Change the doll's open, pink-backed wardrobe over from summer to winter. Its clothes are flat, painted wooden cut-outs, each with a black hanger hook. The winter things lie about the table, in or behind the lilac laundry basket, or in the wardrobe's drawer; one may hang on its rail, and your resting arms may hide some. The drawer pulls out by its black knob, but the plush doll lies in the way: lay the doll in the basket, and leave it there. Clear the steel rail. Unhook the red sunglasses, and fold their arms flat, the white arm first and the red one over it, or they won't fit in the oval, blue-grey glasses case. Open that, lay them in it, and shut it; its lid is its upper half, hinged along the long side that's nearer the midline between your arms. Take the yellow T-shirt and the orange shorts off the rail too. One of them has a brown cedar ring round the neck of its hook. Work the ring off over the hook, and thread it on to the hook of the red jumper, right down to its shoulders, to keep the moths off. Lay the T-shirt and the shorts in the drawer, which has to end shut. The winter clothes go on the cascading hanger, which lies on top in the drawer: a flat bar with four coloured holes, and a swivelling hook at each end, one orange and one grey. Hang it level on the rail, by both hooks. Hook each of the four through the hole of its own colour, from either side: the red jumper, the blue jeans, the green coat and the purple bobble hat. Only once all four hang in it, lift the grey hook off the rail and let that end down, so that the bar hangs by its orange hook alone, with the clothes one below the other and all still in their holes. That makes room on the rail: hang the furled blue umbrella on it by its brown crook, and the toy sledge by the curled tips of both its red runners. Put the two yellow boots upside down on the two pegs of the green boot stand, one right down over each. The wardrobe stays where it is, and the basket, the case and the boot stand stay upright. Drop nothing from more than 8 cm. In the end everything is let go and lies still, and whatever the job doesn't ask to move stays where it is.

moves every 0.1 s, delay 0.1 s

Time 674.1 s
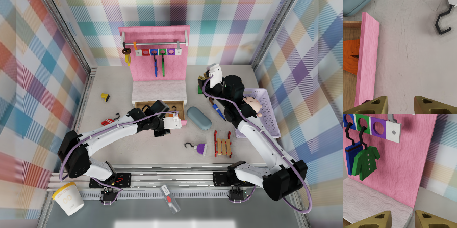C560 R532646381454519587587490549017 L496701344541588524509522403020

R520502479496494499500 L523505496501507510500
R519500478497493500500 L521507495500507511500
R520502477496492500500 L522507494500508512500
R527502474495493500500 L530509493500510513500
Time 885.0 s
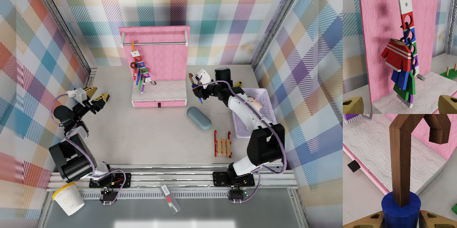C560 R525680393439556556567499574023 L415666376563492577577500437057

R463427502526485524490
R464425502526485523490
R464425502526485523490
R464425503526485523490
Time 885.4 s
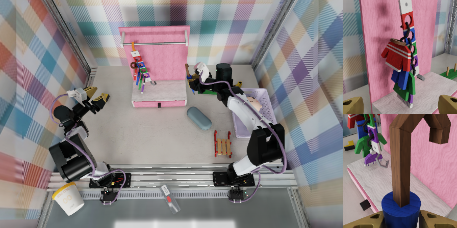C560 R516664396423530557559497581023 L415666376563492577577500437057

R465423504526485523490
R467421503526485523490
R474435504522488519490
R481451503517491514490
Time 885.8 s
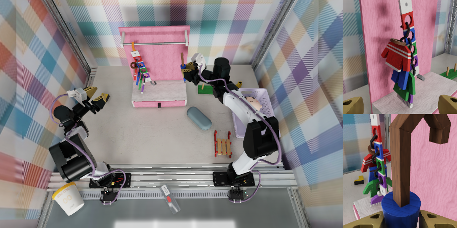C560 R507650402415506551551492586023 L415666376563492577577500437057

R487466502513494509490
R490473500510495507490
R492476499509496506490
R492477499508497506490
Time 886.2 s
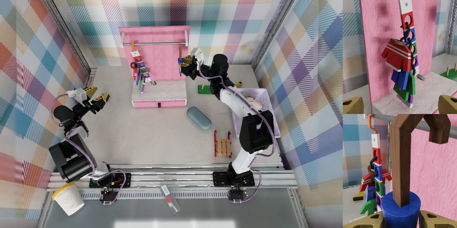C560 R505647405413500549549491587023 L415666376563492577577500437057

R493478500508497505490
R493478501508497505490
R494478499508497505490
R495479496508497504490
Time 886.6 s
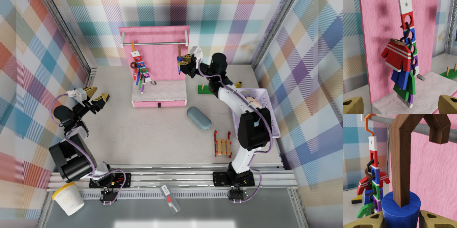C560 R504647407413499549549491587023 L415666376563492577577500437057

R495479493507497504490
R495478492508498504490
R495478492508498504490
R496478493507498504490
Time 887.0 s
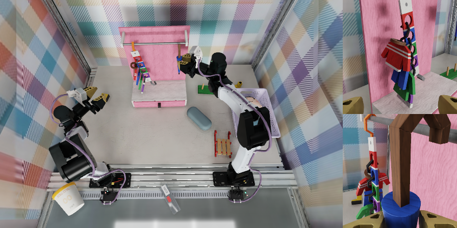C560 R504647408413498548548491587023 L415666376563492577577500437057

R497479493507498504490
R496480493507498504490
R496479492507498504490
R496480492507498503490
R496480493507498503490
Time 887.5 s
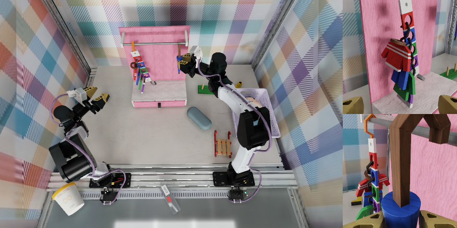C560 R504647408413498548548491587023 L415666376563492577577500437057

R496480493507498503490
R496480493507498503490
R496480493507498503490
R496480492507498503490
R497482493506498503490
R497485494505498503490
R497487494504498502490
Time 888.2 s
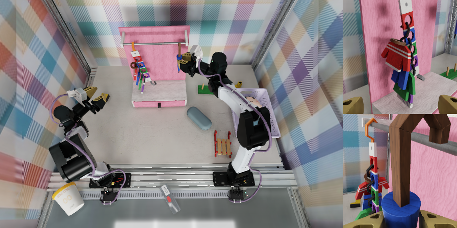C560 R504645408412496548548489587023 L415666376563492577577500437057

R497488494504499502490
R497489495503499502490
R497490495503499502490
R497490495503499502490
R497490495503499502490
R497490495503499502490
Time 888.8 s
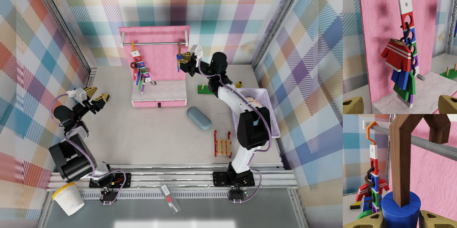C560 R504644407412495548548489587023 L415666376563492577577500437057

R497491495503499502490
R498491495502499502490
R497491495
R497492495
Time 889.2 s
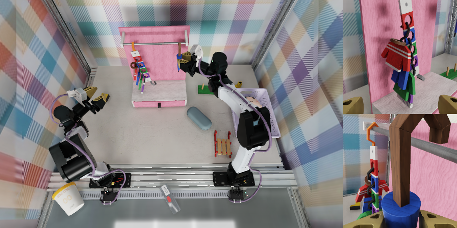C560 R504644407412494548548489587023 L415666376563492577577500437057

R497492495
R498492495
R497492495
R497492495
R497492495
R497492495
R497492495
R498492495
R498493496
R500495497
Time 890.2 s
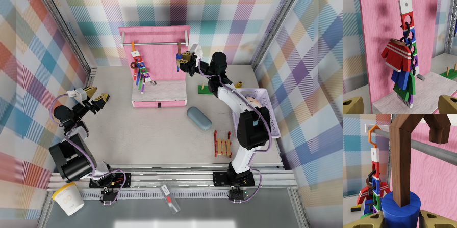C560 R503643407412493547548489587023 L415666376563492577577500437057

R500495497
R500495497
R500496497
R500496497
R501496500
R501496503
R501495506
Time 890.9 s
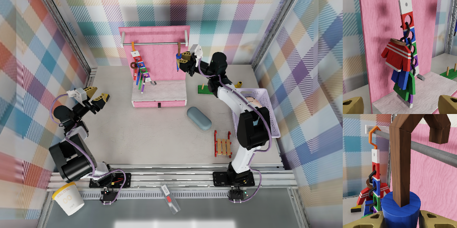C560 R503643407412493547547488587023 L415666376563492577577500437057

R501497509501501500490
R501502512
R501507513
R502508512
